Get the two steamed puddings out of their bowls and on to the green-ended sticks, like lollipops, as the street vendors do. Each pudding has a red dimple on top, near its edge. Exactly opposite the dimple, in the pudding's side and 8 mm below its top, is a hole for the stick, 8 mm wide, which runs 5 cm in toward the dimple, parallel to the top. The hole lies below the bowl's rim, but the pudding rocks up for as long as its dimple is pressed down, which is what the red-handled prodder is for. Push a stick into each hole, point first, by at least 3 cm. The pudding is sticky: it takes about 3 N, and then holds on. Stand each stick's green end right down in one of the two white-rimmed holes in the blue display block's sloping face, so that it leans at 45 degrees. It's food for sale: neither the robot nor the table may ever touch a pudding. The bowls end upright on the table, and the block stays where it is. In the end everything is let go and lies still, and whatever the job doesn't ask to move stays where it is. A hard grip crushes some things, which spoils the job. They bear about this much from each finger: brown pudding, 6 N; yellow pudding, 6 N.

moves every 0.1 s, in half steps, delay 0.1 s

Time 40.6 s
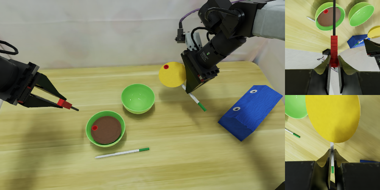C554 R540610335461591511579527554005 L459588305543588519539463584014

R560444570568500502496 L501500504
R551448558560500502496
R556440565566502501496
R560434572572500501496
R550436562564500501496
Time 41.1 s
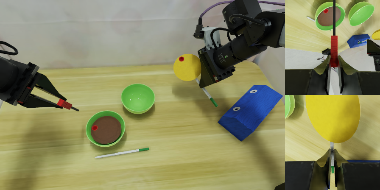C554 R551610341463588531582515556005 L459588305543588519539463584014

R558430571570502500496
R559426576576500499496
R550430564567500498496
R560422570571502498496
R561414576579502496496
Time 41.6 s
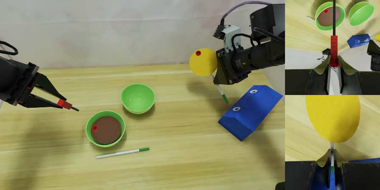C554 R563610346466579551584502554005 L459588305543588519539463584014

R551416566571500496496
R558416564571502496496
R563412565575502495496
R552418554567500497496
R551418552565500495496
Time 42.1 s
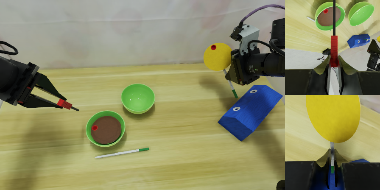C554 R576611352473568568588489546005 L459588305543588519539463584014

R539412552564496493496
R542416548562496494496
R532414542556496493496
R525418535552496494496
R521426528548496493496
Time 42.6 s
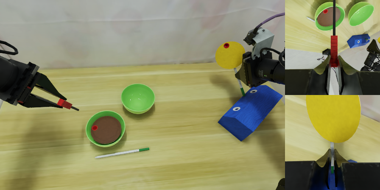C554 R585611355476557578590482541005 L459588305543588519539463584014

R520432524544496494496
R523434521539496491496
R525438517537498491496
R522442515535498490496
R521448511533498490496
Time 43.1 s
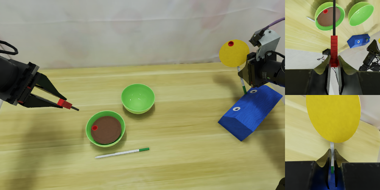C554 R587610356475551583590480539005 L459588305543588519539463584014

R522452507528498489496
R522454505526498490496
R520454506526500488496
R520456506524500488496
R520456506524502488496
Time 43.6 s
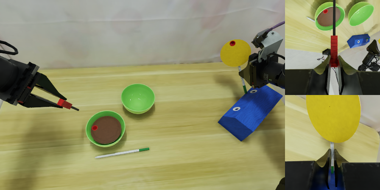C554 R588610356474547584589479540005 L459588305543588519539463584014

R520456506522502489496
R520456506522502489496
R520456506522502489496
R516458507520502489496
R510464508517500492496
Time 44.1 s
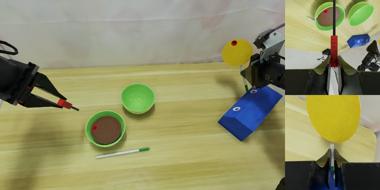C554 R589609356475545586589476539005 L459588305543588519539463584014

R502470510511500495496
R498476511510500498496
R496480509508500500496
R496484507506498501496
R495490505
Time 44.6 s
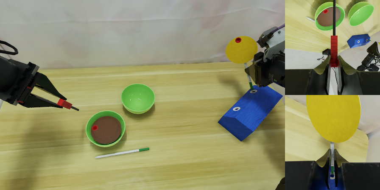C554 R591606356478541588588471536005 L459588305543588519539463584014

R495494503
R494496501
R494496501
R497496503
R497496503
R499496502
R499496502
R499496502
R497496503
R497496503
R497496503
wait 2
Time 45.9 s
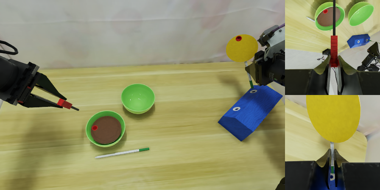C554 R591605357477540589588470536005 L459588305543588519539462584014

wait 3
R501504496
R503506493
R502508489498502500496
R500512484
R504516483496502501496
R506522480494504501496
R506530480492504502496
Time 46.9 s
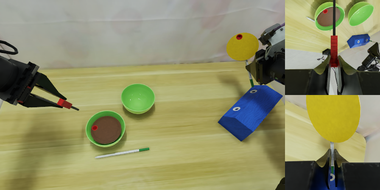C554 R591603357477539589588470536005 L459588305543588519539462584014

R508532480490504502496
R508532480492504502496
R508532480492504500496
R506530480492504500496
R506530480492504500496
R506528482492504500496
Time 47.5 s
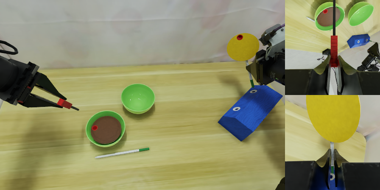C554 R591604357477539589588470536005 L459588305543588519539462584014

R506528482492504500496
R505524485494504501496
R506516490
R505506495
R506502499
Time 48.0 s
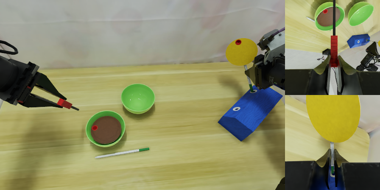C554 R591607355477541588589472536005 L459588305543588519539462584014

R504504499
R504504499
R504504499
R502504500
R501504498
hold
hold
R501504498
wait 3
R498500500
R496498501500498498496
R495492503
R495488505501498498496
R497488505
R499488502
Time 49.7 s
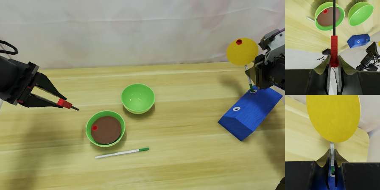C554 R591607355478541588589472535005 L459588305543588519539462584014

R499490502
R498492500500498500496
R497492503
R495490503
R493490504
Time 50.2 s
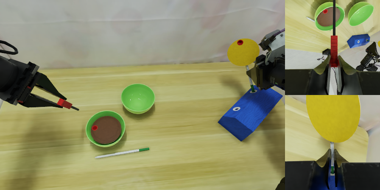C554 R592607354479542588589472534005 L459588305543588519539462584014

R493490504
R493488504
R493488504
R495488505
R495488505
R495488505
R495490505
R495490505
R497492505
R497492505
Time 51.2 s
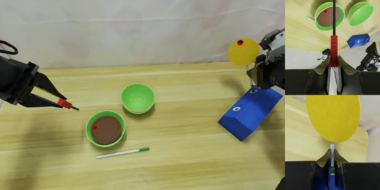C554 R592607354479542588589472535005 L459588305543588519539462584014

R499492504
R499492504
R499492504
R497492505
R499494502
hold
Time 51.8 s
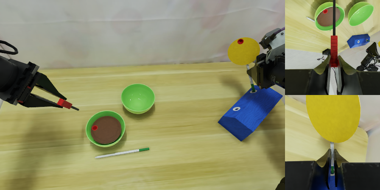C554 R592606355479542588589471535005 L459588305543588519539462584014

hold
hold
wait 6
R500504500
R500506498
R500506498
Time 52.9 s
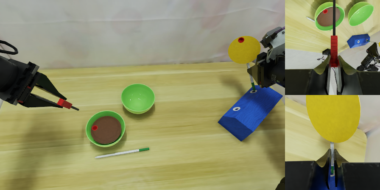C554 R592605355479541589589471535005 L459588305543588519539462584014

R500506498
R500508498
R499508496
R497508497
R495510497
R495510497
R496510499498498500496
R500512498496500501496
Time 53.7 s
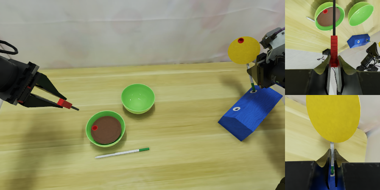C554 R592606355479541589589471535005 L459588305543588519539462584014

R501512498
R503514497
R503516497
R503516495
R503516495494502501496
R503514497
R503514497
R503514497
R503512497
R503512497
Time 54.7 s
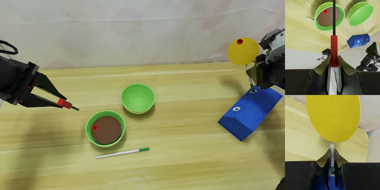C554 R592606355478541588589471536005 L459588305543588519539462584014

R504510499
R503508497
R503508497
R503508497
R503506497
R503506497
R503506497
R503506497
R503506497
R501506498
R501506498
R501506498
R503506497
R503504497
R507504494
R505502495500502500496
R501494498
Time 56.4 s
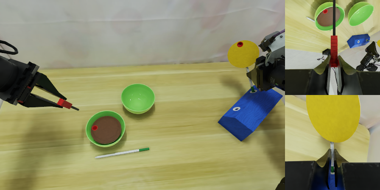C554 R593609354480544587590473535005 L459588305543588519539462584014

R498492500
R496492501
R496490501
R494490501
R494488501
R494488501
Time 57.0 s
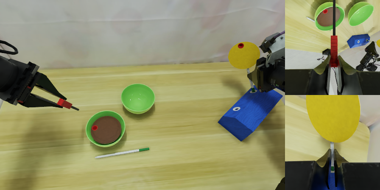C554 R594610353481545587590473534005 L459588305543588519539462584014

R495488503
R495488503
R495486503
R495486503
R495488503
